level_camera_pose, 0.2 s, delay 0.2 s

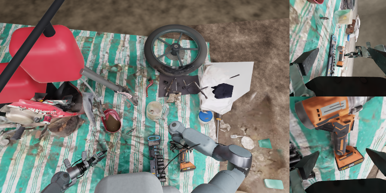R 224 1396 270, 23 94 -26, 97 -25 -4, 101. L -268 1311 254, 76 32 57, 29 -95 14, 101. Camera 1485, -2 90 44, 100 2 0
R556849318523594474597475496101 L433828314576532557529405514101

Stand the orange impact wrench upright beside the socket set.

R557850317523594473597475496101
